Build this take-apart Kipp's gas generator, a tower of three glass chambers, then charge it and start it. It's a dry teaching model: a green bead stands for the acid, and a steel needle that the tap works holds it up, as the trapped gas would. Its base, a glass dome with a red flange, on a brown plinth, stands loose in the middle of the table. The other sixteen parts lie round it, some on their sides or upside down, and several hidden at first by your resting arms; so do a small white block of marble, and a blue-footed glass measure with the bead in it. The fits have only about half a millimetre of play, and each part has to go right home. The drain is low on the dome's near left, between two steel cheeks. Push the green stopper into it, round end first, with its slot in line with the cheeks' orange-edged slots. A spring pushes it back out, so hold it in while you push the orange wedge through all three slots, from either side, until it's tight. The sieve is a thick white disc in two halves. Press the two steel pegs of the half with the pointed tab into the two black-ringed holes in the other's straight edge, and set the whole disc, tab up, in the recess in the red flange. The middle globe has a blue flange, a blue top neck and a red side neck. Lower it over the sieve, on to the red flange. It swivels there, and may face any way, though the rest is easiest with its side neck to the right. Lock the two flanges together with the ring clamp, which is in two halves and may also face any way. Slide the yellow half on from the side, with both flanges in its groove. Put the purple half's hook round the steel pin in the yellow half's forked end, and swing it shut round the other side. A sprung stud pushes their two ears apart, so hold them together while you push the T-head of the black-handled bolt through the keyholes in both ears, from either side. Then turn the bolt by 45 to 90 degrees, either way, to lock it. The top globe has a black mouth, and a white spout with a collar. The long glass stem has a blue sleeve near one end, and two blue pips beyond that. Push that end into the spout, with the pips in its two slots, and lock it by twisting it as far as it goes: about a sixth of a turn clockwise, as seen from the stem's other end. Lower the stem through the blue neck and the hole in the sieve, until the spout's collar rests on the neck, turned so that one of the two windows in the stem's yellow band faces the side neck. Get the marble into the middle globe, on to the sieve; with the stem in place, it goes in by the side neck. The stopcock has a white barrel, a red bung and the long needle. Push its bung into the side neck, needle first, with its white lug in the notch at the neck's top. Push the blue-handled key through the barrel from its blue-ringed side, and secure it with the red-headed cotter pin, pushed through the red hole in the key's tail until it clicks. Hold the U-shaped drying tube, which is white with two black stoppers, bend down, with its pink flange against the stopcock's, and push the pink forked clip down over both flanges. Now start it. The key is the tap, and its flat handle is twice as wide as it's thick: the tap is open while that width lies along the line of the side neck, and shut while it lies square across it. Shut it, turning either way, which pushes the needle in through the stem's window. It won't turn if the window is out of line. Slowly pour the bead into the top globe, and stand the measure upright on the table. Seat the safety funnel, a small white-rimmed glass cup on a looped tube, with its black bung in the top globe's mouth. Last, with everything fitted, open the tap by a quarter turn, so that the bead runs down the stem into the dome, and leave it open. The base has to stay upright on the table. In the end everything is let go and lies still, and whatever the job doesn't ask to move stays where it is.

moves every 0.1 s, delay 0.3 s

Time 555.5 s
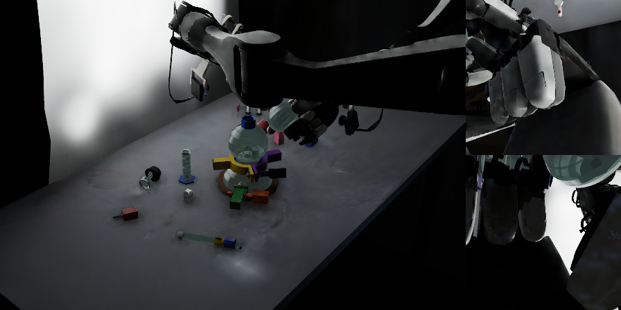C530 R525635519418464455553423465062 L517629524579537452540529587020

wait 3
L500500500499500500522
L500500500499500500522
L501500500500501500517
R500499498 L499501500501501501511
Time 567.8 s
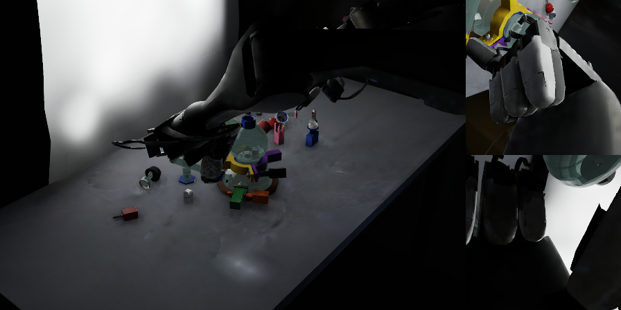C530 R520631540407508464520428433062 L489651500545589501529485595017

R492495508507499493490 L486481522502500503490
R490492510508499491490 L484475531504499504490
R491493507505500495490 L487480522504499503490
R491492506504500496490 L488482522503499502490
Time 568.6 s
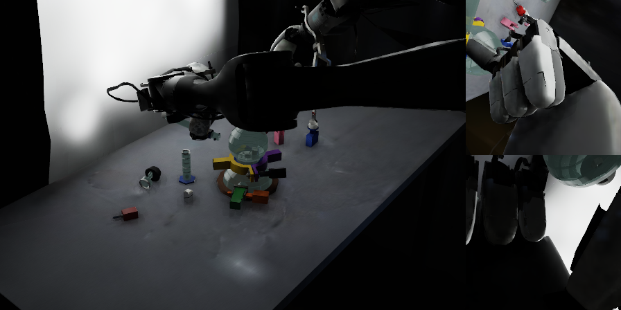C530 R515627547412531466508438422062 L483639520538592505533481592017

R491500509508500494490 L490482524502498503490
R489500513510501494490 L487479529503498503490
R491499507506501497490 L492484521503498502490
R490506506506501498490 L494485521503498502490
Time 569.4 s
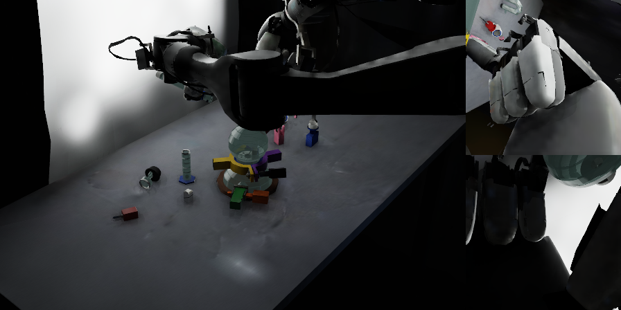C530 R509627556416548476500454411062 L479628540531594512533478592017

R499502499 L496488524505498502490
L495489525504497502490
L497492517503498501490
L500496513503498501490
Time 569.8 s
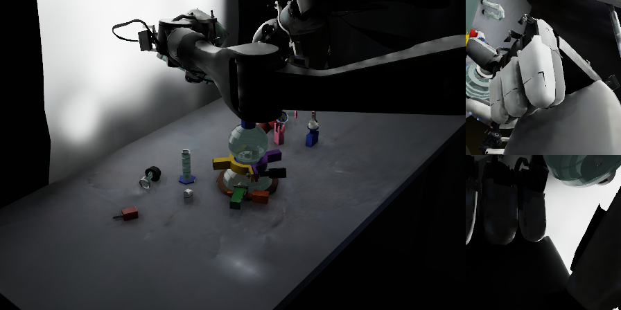C530 R508631557417551479498459409062 L479622551529594518532473591017

L500500511503498500490
L499502509503497500490
L499504507502498500490
L498503503
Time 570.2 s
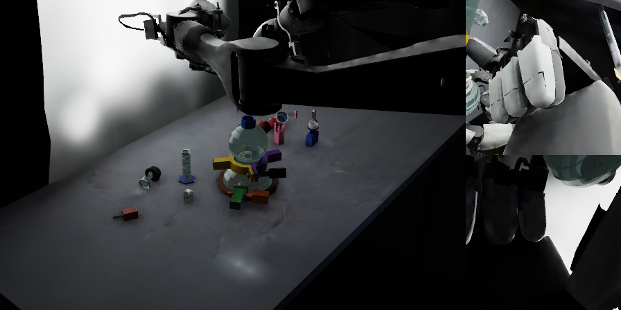C530 R508631557417551479498460409062 L481619559527593524532468589017

L499503499
L498503496501498500490
L499504495
L501505494
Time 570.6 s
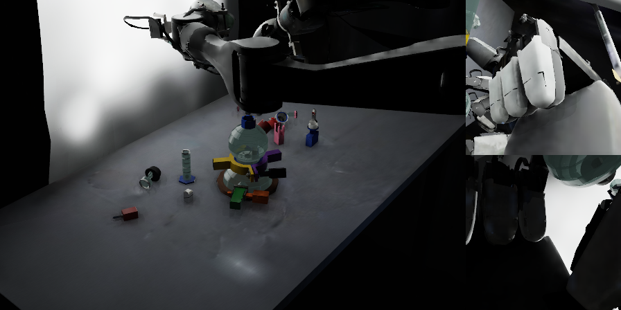C530 R508631557417551479498460409062 L483620563527593526531466589017

L501505494501499500490
L498503494
L495503493
L492501493
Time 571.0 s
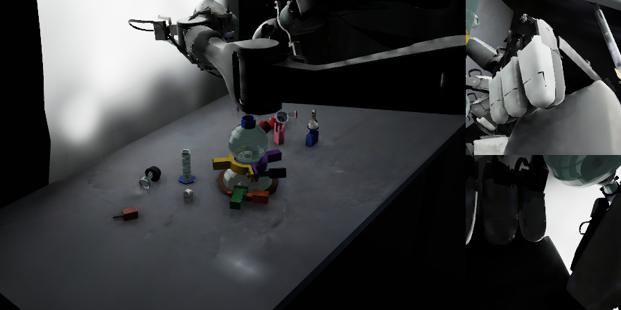C530 R508631557417551479498460409062 L485621563526592528531465588017

L491500493
L492499494
L492500494
L494500495
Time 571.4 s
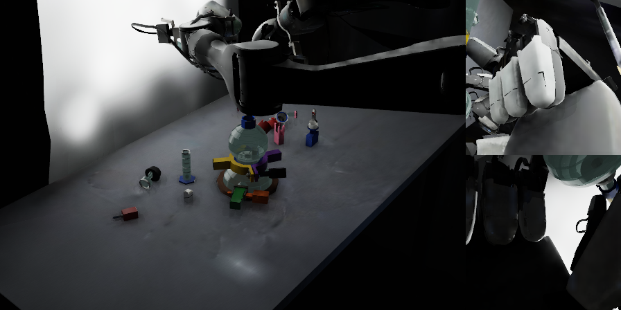C530 R508631557417551480498460409062 L486622563526592528531465588017

L496500497
L498500499
hold
hold
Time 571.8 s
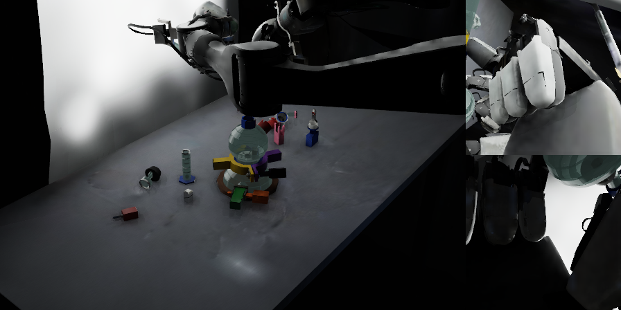C530 R508631557417551480498460409062 L484622561526593528530465589017

L501499500502500499490
L502499501504501499490
L502500500507501499490
L503500500510501499490
L503503498508501499490
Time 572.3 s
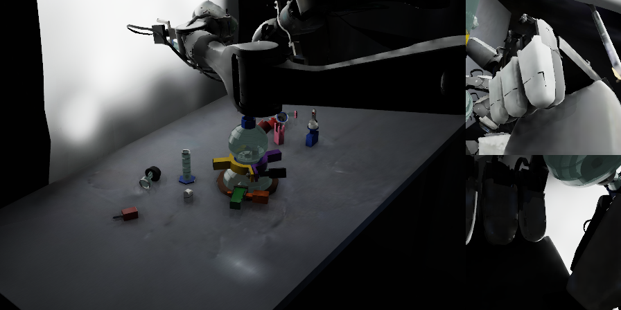C530 R508631557417551480498460409062 L484621562526591531529462588017

L504505497505501499490
L504504498
L503502499
hold
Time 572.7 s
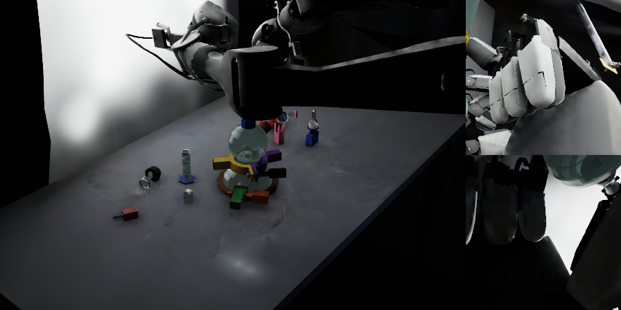C530 R508631557417551480498460409062 L485621562528587541530452582017

hold
hold
L503498502501501499490
L506498503502502499490
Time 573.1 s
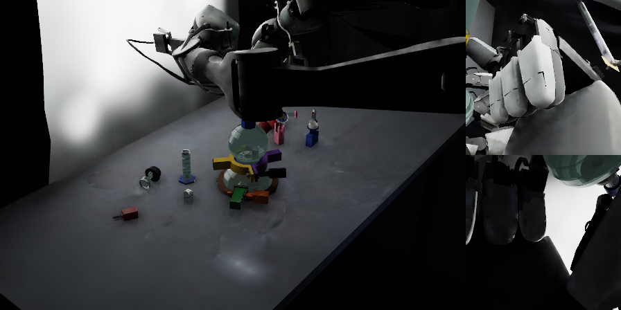C530 R508631557417551480498460409062 L486622562528587541530452583017

L504498502
L502498500501500500490
L501500499
L502502497
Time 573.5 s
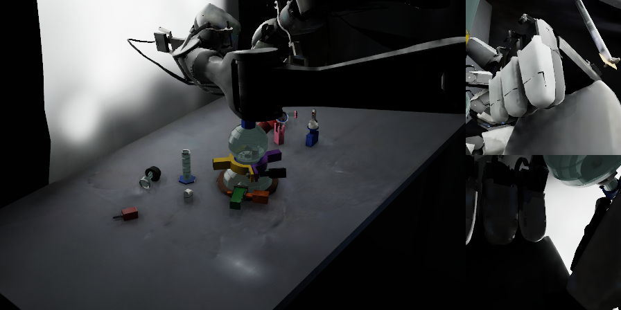C530 R508631557417551480498460409062 L486621562529586542531450581017

L502503498
L502504499
L502504501
L502504502
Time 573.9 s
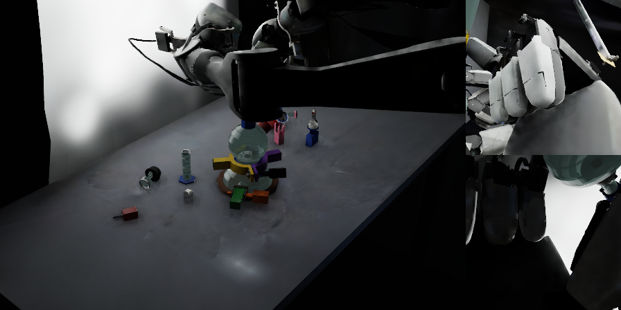C530 R508631557417552480497460409062 L487621562529586543530449581017

L503502503
L505500504
L504499502
L503498500
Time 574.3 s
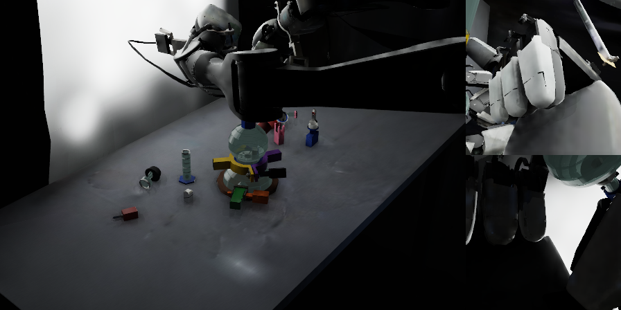C530 R508632558417552480497460409062 L487622562529586543530449581017

L503500499
L503502498
L503502498
L503501499
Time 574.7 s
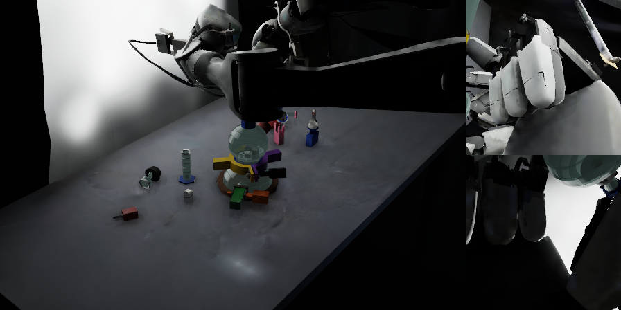C530 R508632557417552480497460409062 L487622562528586543530450581017

L504502501
L505503502
L505503502
L505503502
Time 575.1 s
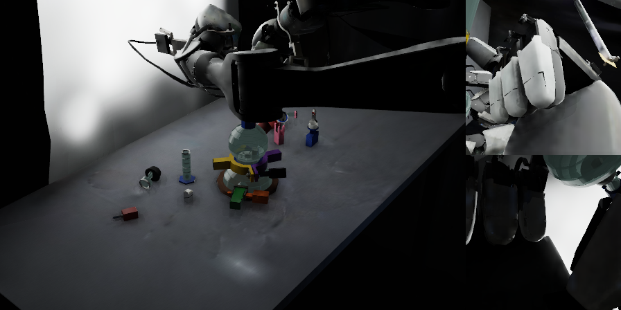C530 R508631557417552480497460409062 L486622561528586543530450581017

L504501502
L504499502
L504499502
L504499502
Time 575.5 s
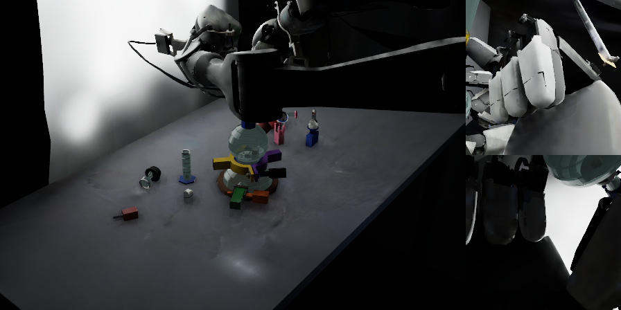C530 R508632558417552480497460409062 L487622561528586543530449581017

L504499501
L504499501
L504499501
L504499501
L503499501
L503499501
L503499501
L503500501
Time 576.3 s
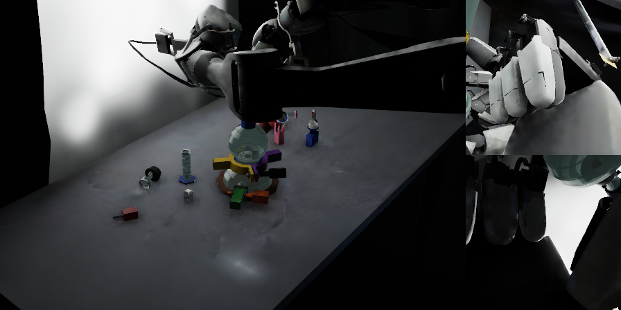C530 R508632558417552480497460409062 L487622561528586543530450581017

L503500501
L503500501
L502500501
L502500501
L502500501
hold
L502500501
L502500501
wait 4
L502500500
L502501499
L502503498
L503504498498500501490
L504504497497499501490
L505502498495498501490
L506501498493497502490
L507501500492497502490
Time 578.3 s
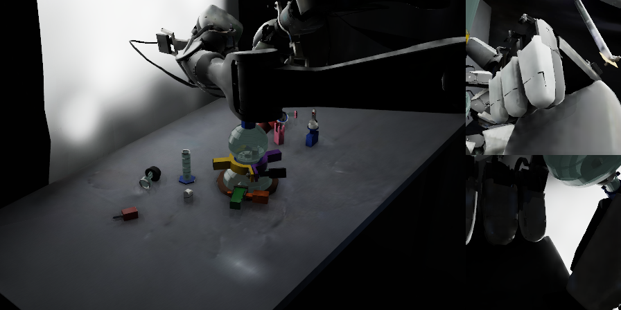C530 R509632557417552480497459409062 L487622561527587542529451582017

R499498501 L508501501491498501490
R499498501 L507502500495499500490
R499498502 L506503500
L506504499503502498490
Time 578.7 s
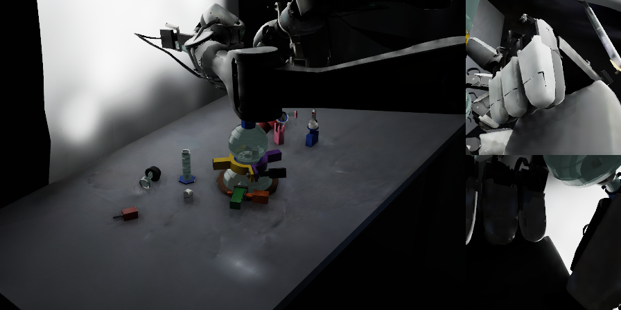C530 R509632557418553479497459409062 L487622561522592533527462588017

L506505498506504497490
L507506498508506496490
L509506499509507495490
L509506499509507495490
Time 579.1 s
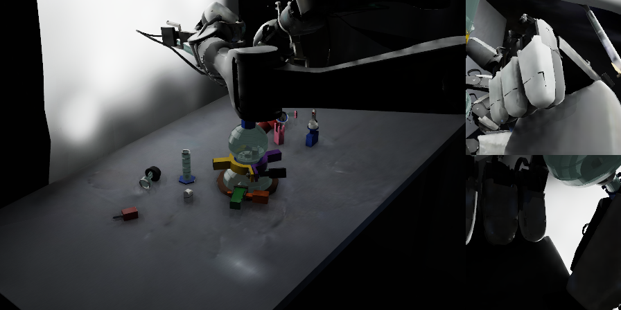C530 R509632558417552480497460409062 L487622561521590538527458587017

L509507499509508496490
L510507499508507497490
L510507499508507497490
L510507499504505498490
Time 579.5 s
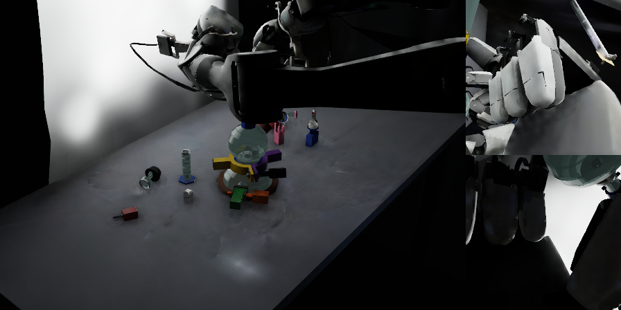C530 R508632557417552479497459409062 L487622561529583548529444578017

L510508499500504499490
L510507500495501501490
L511506500492500501490
L511505500489499502490
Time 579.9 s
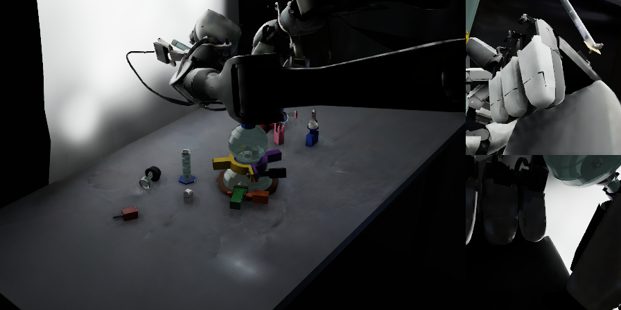C530 R509632557417552479497459409062 L487622560532578554531437572017

L510505499488498502490
R498498501 L510504499492499501490
R498498501 L510504500497501500490
L510505499
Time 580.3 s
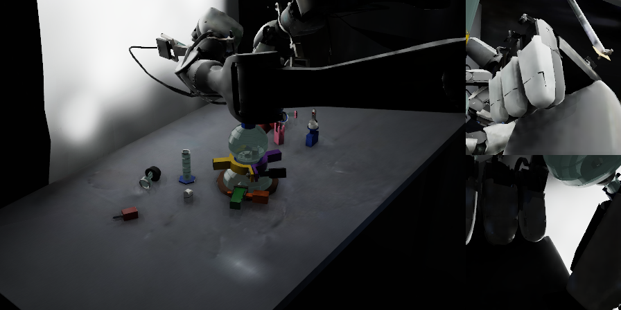C530 R509632557418553479497459409062 L488622561527585546529447580017

L510505499
L510505500499502498490
L510506500499502499490
L511506500498503499490
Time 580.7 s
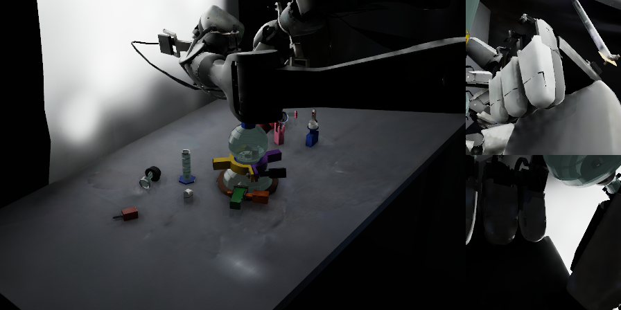C530 R509632557417552479497459409062 L487622560526586545529449581017

L511506499498503499490
L510505500
L509505500
L509505500
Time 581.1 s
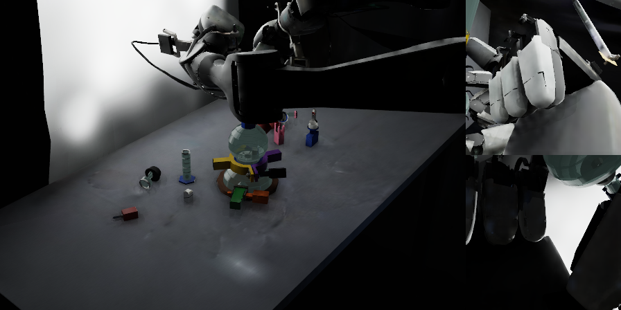C530 R509632557418553479497459409062 L487622560526586544529450581017

L509505500
L510505500
L506503502
L503501504499503498490
L500500505
L498499505
L498499503
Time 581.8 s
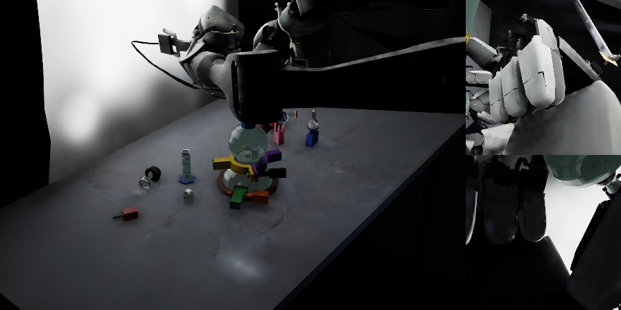C530 R509632557418553479497459409062 L487622560527586543529450582017

R501501498 L496500502
R501502497 L494499502
R502502497 L492499502
R502502497 L492499502
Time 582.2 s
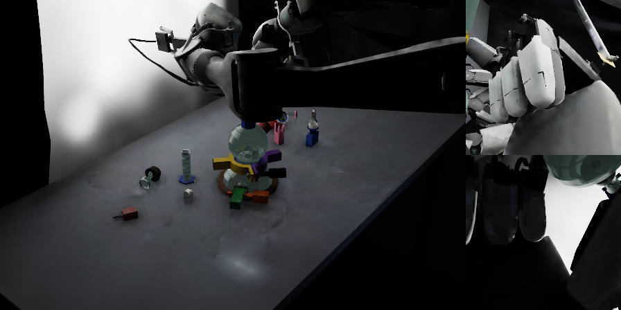C530 R508631558417552480497460408062 L487621562529586543530449581017

R502503496 L493500501
R502503496 L493500500
R501503496 L493500499
R501503497 L493500499
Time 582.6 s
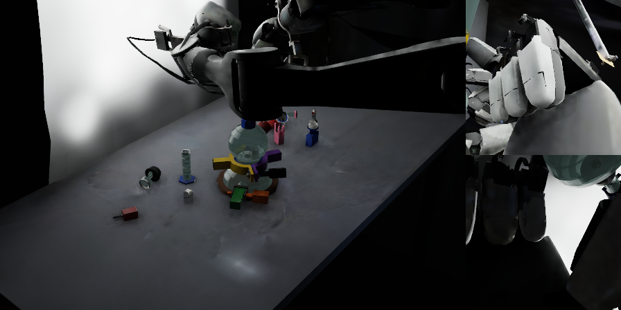C530 R508631559416551481497460408062 L487620563530585542531449580017

R501503497 L492500499
R501502498 L493500499
R502502499 L494500499
R502502500 L494500498
R502502501 L494500498
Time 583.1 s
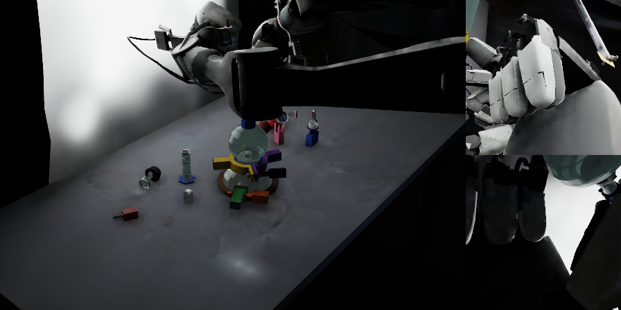C530 R508631558416551480497460408062 L487621563530586542531449580017

R502502502 L494500498
R502502502 L495500498
R502502501 L495500498
R502502501 L496500498
R502502501 L497499499
R502501501 L498500499
R502501501 L498499499
L498499499
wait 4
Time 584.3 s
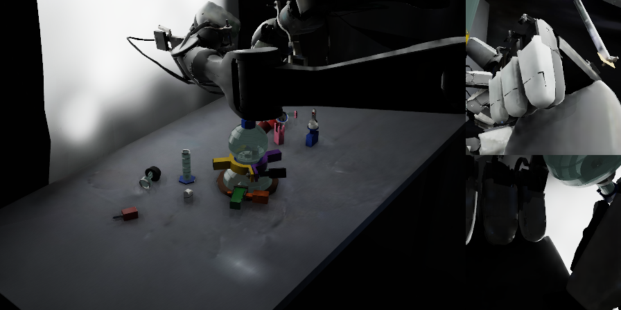C530 R507631557416551480498460409062 L486621563530586542531450581017

L498500501
L495500502
L493500503500501499490
L492499504500501498490
L496500502
L501501500
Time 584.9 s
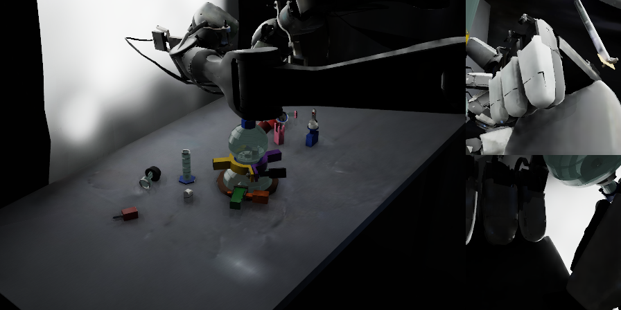C530 R508631557416551480498460409062 L485621563530586541531450581017

L505503499
L506503499
L507503498
L507502498
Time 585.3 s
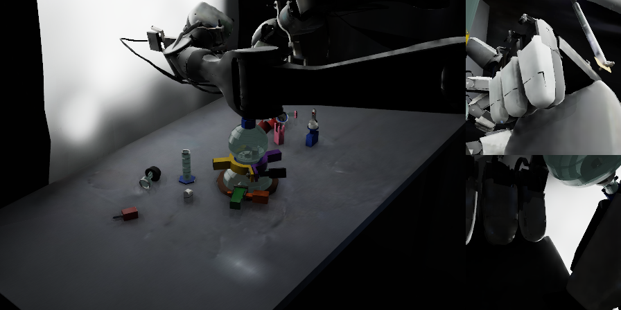C530 R508631557416551480498460409062 L484621563531585542531449580017

L504502499
L502501500
hold
hold
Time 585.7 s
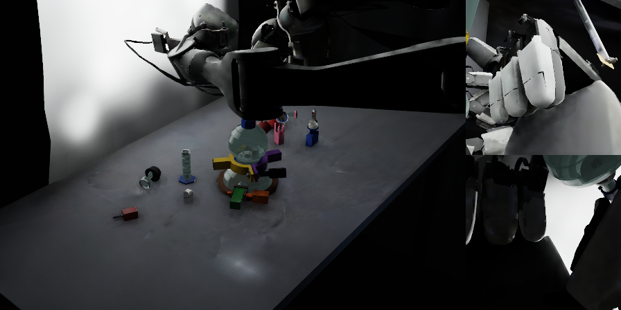C530 R508631557417551480498460409062 L486622562532585542531449580017

hold
L502501500
L503501499
L503501499
L503502498
L503502498
